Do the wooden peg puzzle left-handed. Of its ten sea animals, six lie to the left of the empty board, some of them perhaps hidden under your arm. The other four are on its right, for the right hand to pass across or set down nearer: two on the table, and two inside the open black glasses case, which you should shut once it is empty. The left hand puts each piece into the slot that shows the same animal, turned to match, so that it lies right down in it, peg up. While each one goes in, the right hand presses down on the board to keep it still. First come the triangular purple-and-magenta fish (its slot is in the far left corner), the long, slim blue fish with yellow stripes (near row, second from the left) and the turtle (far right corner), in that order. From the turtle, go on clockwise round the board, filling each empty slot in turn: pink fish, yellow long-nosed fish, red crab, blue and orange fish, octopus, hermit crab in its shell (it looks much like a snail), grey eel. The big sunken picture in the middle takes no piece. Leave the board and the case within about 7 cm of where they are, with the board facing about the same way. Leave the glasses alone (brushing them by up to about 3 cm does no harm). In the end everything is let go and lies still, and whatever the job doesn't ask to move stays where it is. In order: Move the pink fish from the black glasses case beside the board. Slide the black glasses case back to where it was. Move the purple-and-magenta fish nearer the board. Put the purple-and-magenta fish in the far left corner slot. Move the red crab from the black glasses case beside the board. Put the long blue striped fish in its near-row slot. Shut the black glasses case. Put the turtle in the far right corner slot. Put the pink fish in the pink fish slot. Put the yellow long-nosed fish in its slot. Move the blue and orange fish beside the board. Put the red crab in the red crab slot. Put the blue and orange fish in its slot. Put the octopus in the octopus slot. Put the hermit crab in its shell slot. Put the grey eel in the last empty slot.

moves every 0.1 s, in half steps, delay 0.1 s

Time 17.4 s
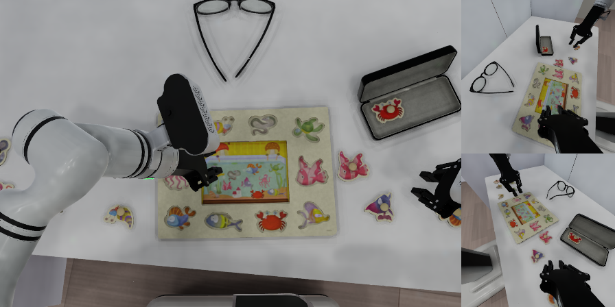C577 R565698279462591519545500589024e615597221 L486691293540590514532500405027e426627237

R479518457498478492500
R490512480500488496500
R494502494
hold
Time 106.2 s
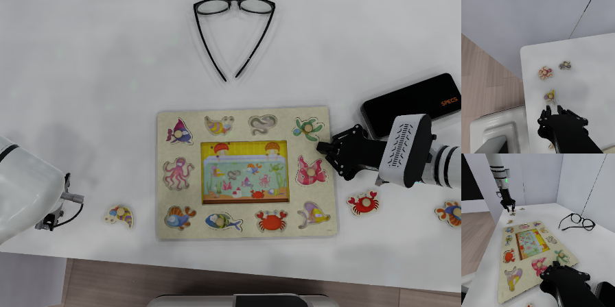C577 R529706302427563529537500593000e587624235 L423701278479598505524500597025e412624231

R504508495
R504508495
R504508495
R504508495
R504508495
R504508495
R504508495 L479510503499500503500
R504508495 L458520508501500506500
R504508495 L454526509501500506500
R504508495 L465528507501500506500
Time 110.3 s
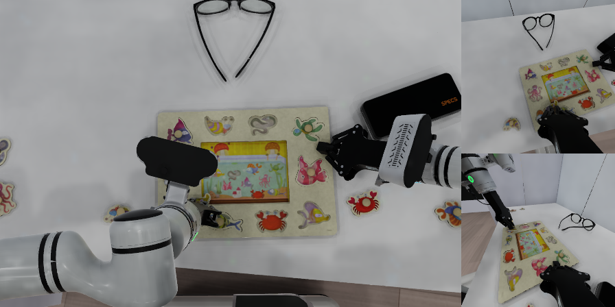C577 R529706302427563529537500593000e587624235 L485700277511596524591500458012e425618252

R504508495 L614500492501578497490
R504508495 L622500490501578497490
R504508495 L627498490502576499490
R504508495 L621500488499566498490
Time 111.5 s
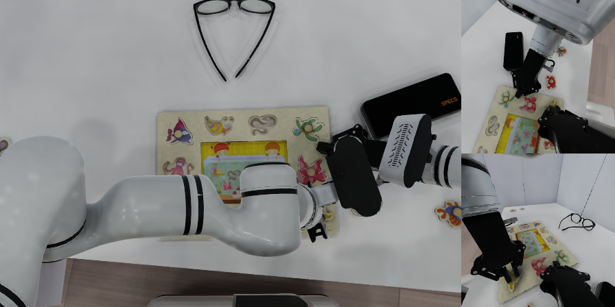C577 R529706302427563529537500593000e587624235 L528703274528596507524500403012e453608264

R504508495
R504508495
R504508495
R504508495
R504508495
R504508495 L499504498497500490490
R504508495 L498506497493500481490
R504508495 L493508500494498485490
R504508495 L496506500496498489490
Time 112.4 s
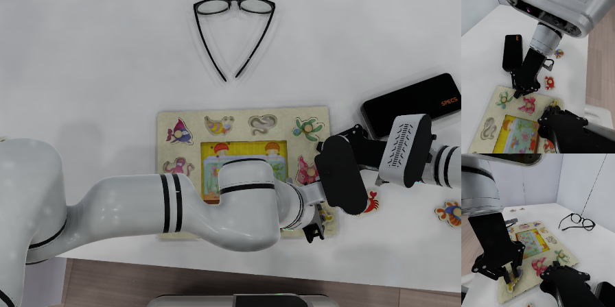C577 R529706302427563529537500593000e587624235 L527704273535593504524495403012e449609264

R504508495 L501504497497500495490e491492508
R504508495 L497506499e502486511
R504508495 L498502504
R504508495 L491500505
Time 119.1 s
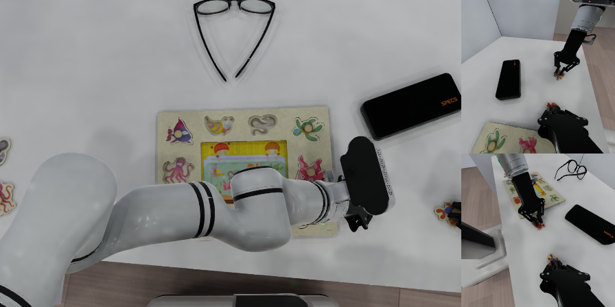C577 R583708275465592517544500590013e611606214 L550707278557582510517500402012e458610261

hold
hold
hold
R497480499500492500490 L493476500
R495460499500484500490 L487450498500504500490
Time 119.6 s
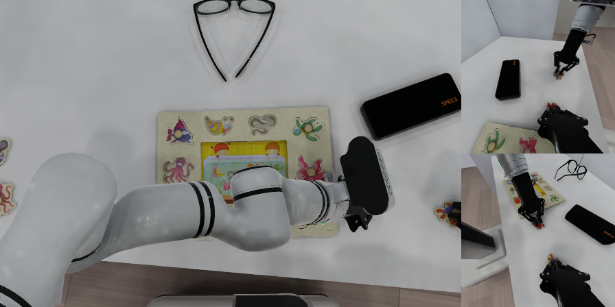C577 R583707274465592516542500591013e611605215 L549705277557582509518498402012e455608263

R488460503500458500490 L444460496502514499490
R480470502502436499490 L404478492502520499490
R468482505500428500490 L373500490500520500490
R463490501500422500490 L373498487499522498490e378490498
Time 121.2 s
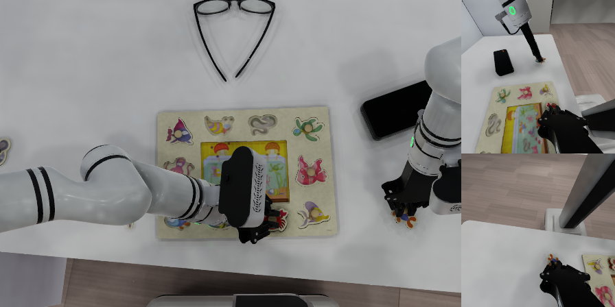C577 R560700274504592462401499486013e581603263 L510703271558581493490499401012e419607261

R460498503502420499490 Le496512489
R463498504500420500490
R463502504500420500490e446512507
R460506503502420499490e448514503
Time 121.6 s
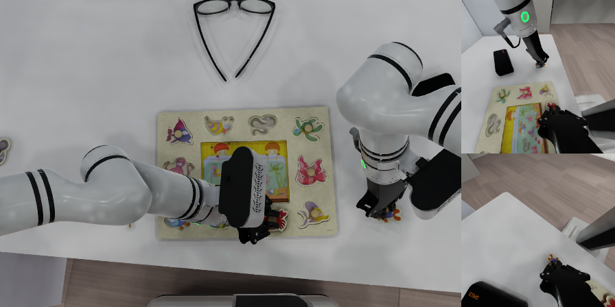C577 R552700275525593472426500433013e570603267 L510703271558581493490499401012e419608260

R465512500499428498490
R470516501500436500490
R480524502502460499490
R486530499500480500490
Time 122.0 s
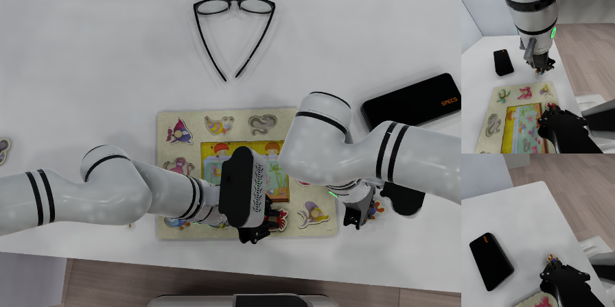C577 R546704275536593488469500405013e561605267 L510703271558581493490499401012e419608260

R494524501500492500490
R496518500
R500510500500500500514
R499502498500500500513
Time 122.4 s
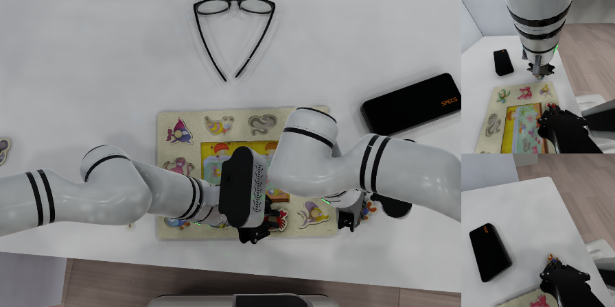C577 R545708275536593490472500404014e559607266 L510703271558581493490499401012e419608260

R501500497500500500510
hold
hold
hold
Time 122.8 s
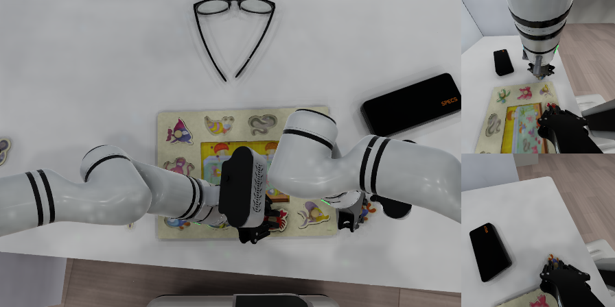C577 R545708275537593490473501404023e559607266 L510703271558581493490499401012e419608260

hold
R499486498499516498500
R499472498498530497500
R498462501496550493500
R496460498495568491500
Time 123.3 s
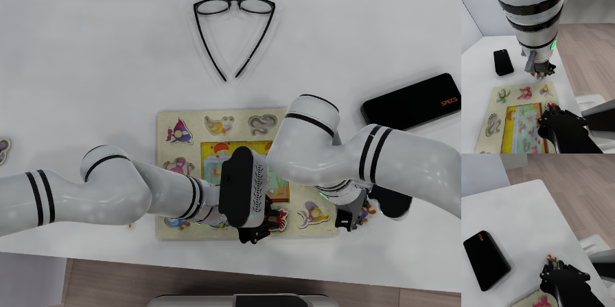C577 R545703274535591480451500413024e557606267 L510703271558581493490499401012e419608260

R489464493493576492476
R484468489491578493476
R484476481489580493487
R483482475490580494500
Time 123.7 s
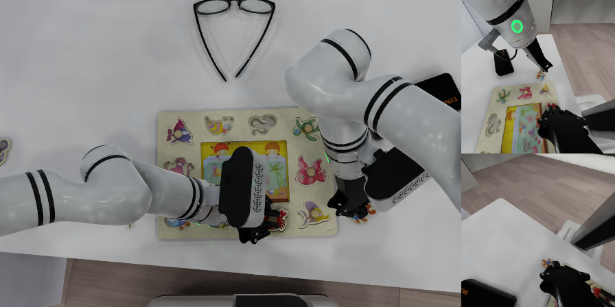C577 R542697272521588457410500456000e556604268 L510703271558581493490499401012e419608260

R483490471489580497500
R487496470488580500500
R490498476487582501500
R490498480486582504500
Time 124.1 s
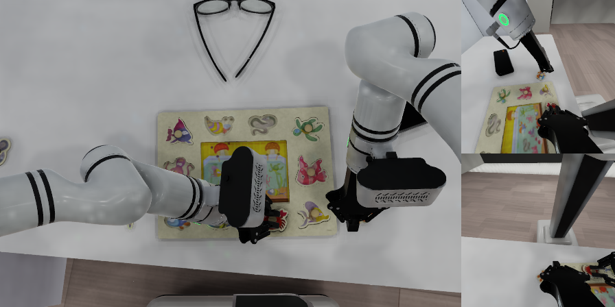C577 R538696266491583445401499515000e565605266 L510703271558581493490499401012e419608260

R495500499489582504500
R494500510490582506500
R495504519491582508500
R496506521491580508500
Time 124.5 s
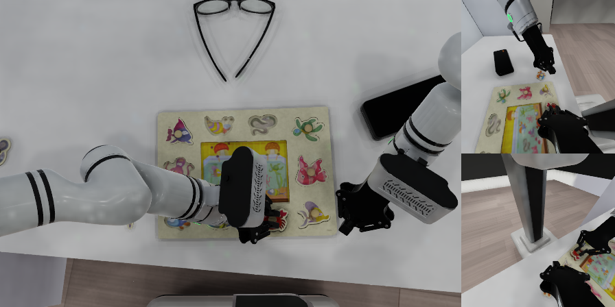C577 R535696267456578456428499570000e582611255 L510703271558581493490499401012e419608260

R494516513493582509500
R491524505494582510500
R501520495497548507500
R504508495498512501500
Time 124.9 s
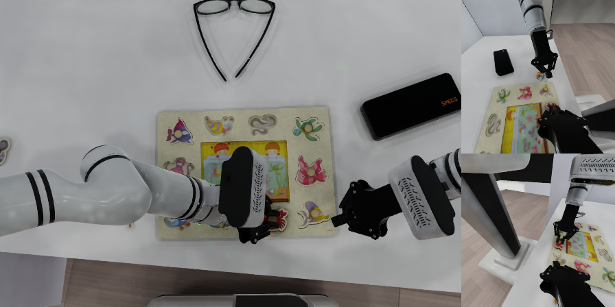C577 R533700269435573481472500596000e594616239 L510703271558581493490499401012e419608260

hold
hold
hold
hold
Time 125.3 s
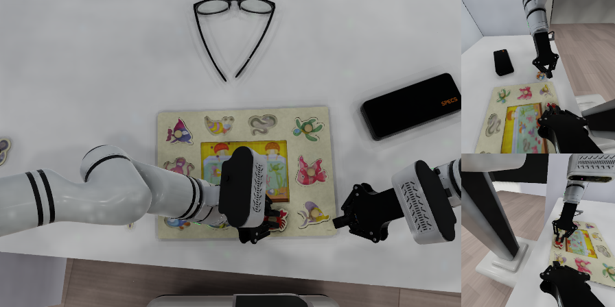C577 R533700269435573481472500596000e595618235 L510703271558581493490499401012e419608260

hold
R493512500500528504500
R486524497500554507500
R490534483497544507500
R490530487499526503500
R491520496501512502500
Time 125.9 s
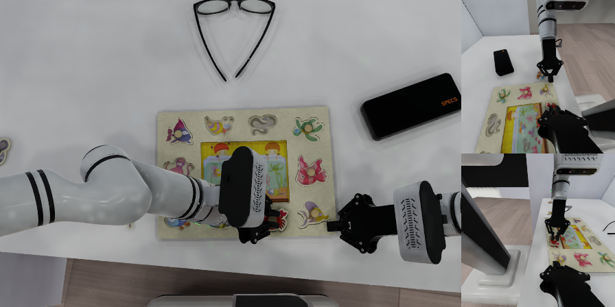C577 R530705269429571501501500600000e596622222 L510703271558581493490499401012e419608260

R498516497
R500514500
R498512501
R503510501
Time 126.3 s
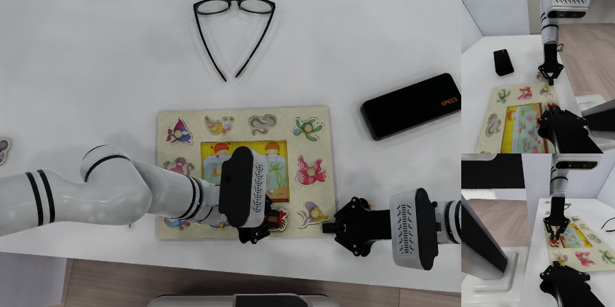C577 R529706268428569502502500600000e594623220 L510703271558581493490499401012e419608260

R506510499
R508510498
R508510498
R508510498
R508510498
R508510498
R508510498
R508510498 L500504500509502507490
R508510498 L500508500516504511490
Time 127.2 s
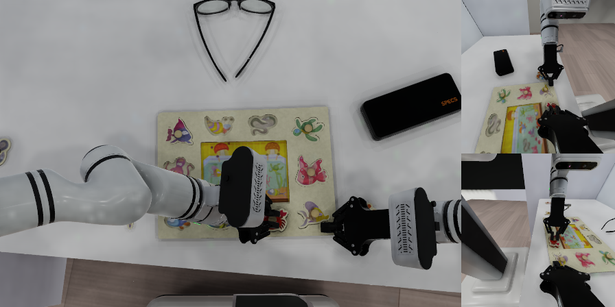C577 R529706268428569502502500600000e594623221 L510704271556582495491500400012e419608260

R508510498 L504504500515508510490
R508510498 L503504501511506507490
R508510498 L502504499505502504490e502516487
R508510498 L502502496e499516487
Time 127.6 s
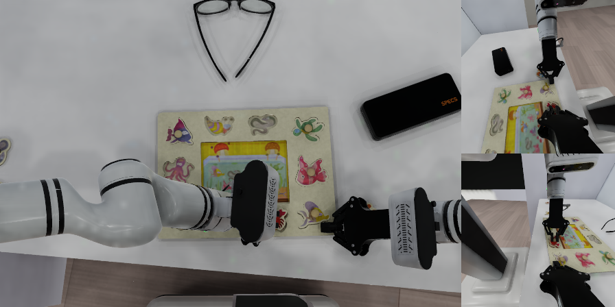C577 R529706268428569502502500600000e594623221 L510705271552586500487508401012e421608261

R508510498 L503502493
R508510498 L503500493
R508510498 L504500495499500498514
R508510498 L502500499
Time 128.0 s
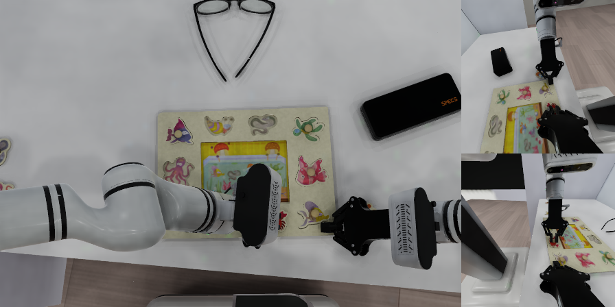C577 R529706268428569502502500600000e594623221 L511705270552586500487508401014e421610259

R508510498
R508510498 L500500500500500500493
R508510498 L500500500500500500491
R508510498 L500500500500500500494
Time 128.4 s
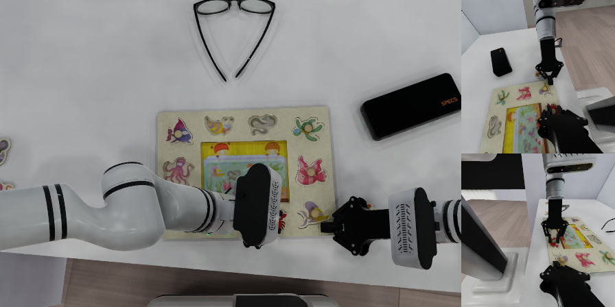C577 R529706268428569502502500600000e594623220 L511705270552585500488507401017e421610260

R508510498
R508510498
R508510498
R508510498
R508486505500504496500 L500500500494500501500
R508462509500510496500 L500500500489500502500
R507466551501518495500 L499500503489500502500
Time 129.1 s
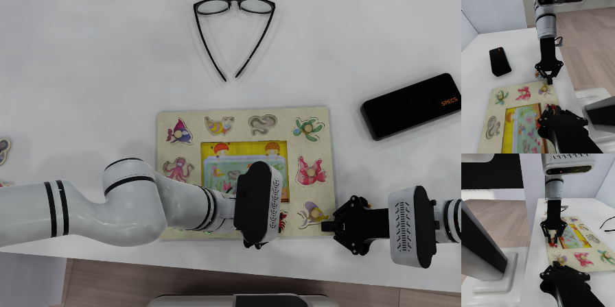C577 R529702270429570504506500600000e595623221 L511705270552585496487503401016e422609261

R508486588500526493500 L498500501491500501500
R500492617503530493500 L508478502495494499509
R497498620501532495500 L518458503498490497509
R498498622501534495500 L555468514503486493506
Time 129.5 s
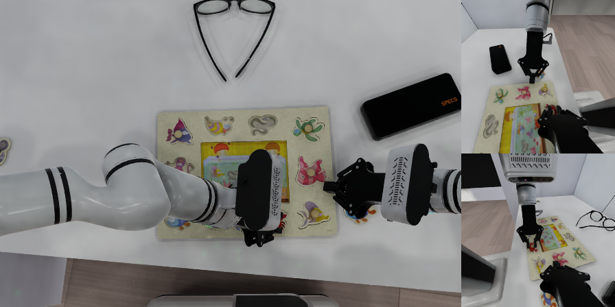C577 R530701291435573519529501596000e594622226 L513701270553585494492498400024e425609262

R497496623500534496500 L586488519501480495500e551536488
R495502608500526496500 L601494510500484493500e567542483
R493506597501522495500 L595498506500486493500
R495516566501514497500 L569500506502490496500
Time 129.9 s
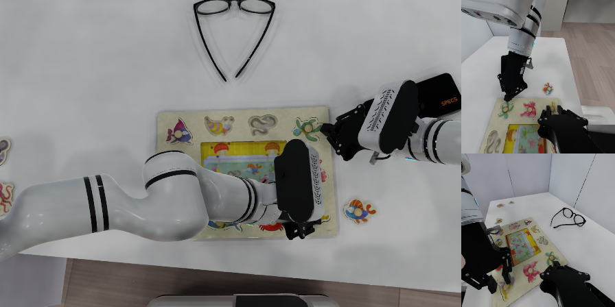C577 R530702313443576532550501587000e588622237 L530700274556583503506499400025e433613261

R495522543 L552496502501494497500
R496520516 L526498501
R491510508 L507498500
R497510502
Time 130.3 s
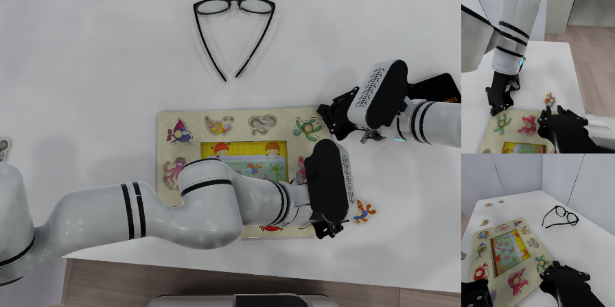C577 R530706318444576533551500586000e584622243 L537699274557582504509499400025e440614260

R498510501 Le501486513
R501508497 Le501486513
R502508496
R504508495
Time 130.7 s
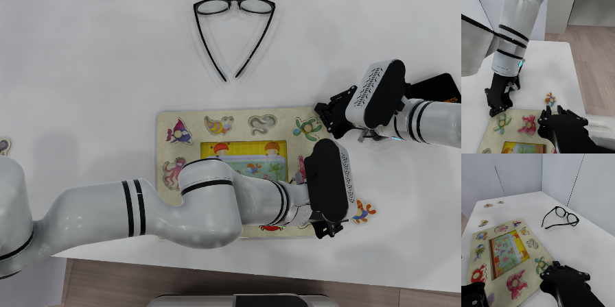C577 R529706319443575534551500586000e583622243 L537699275557582504509499400025e440613261

R504508495
R504508495
R504508495
R504508495
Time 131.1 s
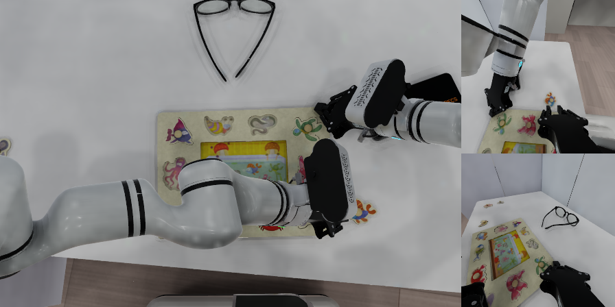C577 R529706320443575534551500586000e582622243 L537700274557582504509499400025e440613261

R506508494
R505508492
R505508492 L521512499
R506508494 L541522499
R506508494 L545526494499502498500
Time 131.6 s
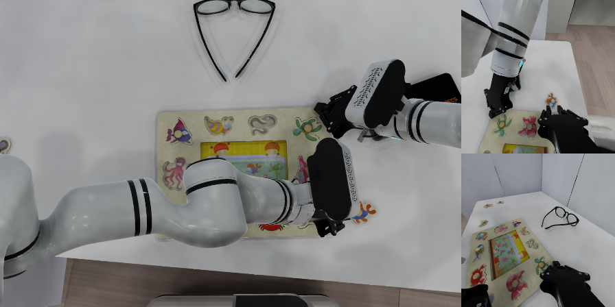C577 R529706320443575534551500586000e582622243 L539701275557582505509500400025e442613261

R505508492 L539524495
R505508492 L524520497
R506508494 L520514495e530490503
R506508494 L511508498500500500476e518488508
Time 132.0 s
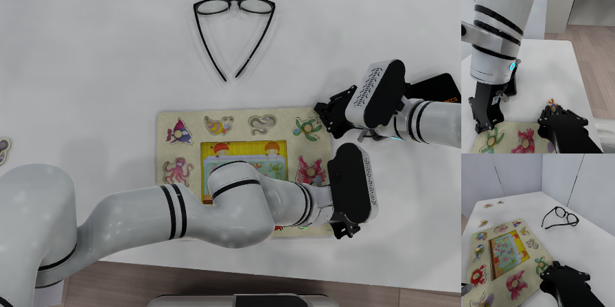C577 R529706320443575534551500586000e582622243 L545707274558582504508499400025e451614259

R505508492 L505500501503502501476
R505508492 L500500500500500500488
R506508494 L499502498500500500490
R506508494 L501502497500500500490
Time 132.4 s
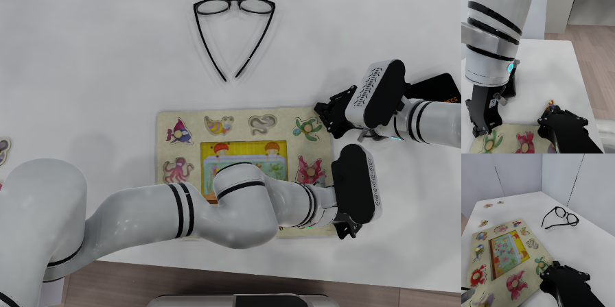C577 R529706320443575534551500586000e582622243 L546707274557582504508500400012e452613260

R505508492 L500502500500500500490
R505508492
R506508494
R506508494
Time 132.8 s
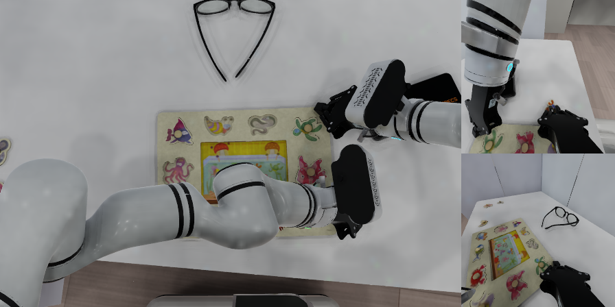C577 R529706320443575534551500586000e582622243 L546707274558582504508500400012e450613261

R505508492
R505508492
R506508494
R506508494
R505508492
R505508492 L490472499
R506508494 L481446500500498500490
R506508494 L431460506503492501490
R505508492 L386486508501488502490
R505508492 L354504505500484504490
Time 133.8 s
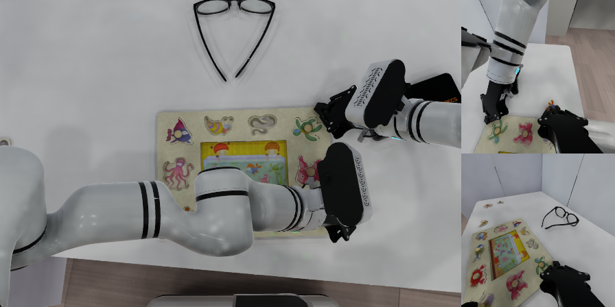C577 R529706320443575534551500586000e582622243 L534699273558581506513499401012e437612261

R506508494 L351502505502480503490
R506508494 L349506501502480503490
R505508492 L349506501499478503490
R505508492 L350504499499478503490e384482415
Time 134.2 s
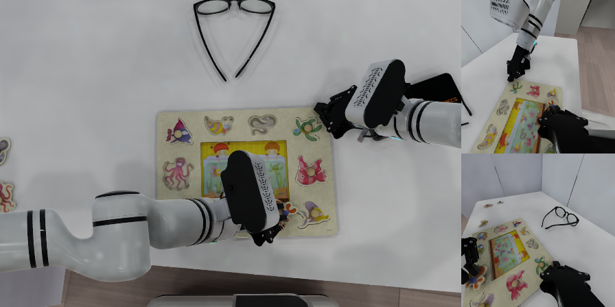C577 R529706320443575534551500586000e582622243 L505699273555582515527499404012e411611251

R506508494 L352502497499480503490e396470411
R506508494 L366506498498482501490
R505508492 L381508499498484501490
R505508492 L415518497499490503490
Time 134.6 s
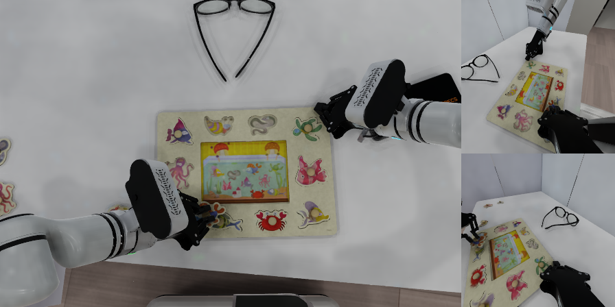C577 R529706320443575534551500586000e582622243 L478700273553582521539499408012e394605238

R506508494 L443528499
R506508494 L478516499
R505508492 L494502501
R505508492 L504496502
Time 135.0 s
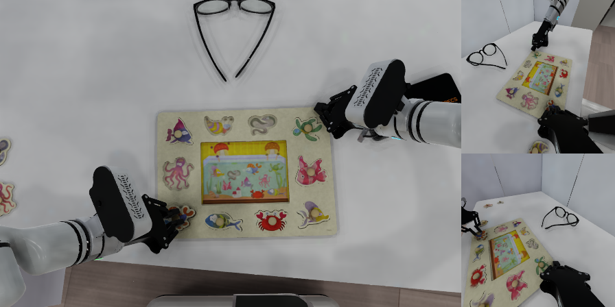C577 R529706320443575534551500586000e582622243 L471704272551583522541499409012e391601236

R506508494 L501496502
R506508494 L501498502
R505508492 Le499504494
R505508492
R506508494
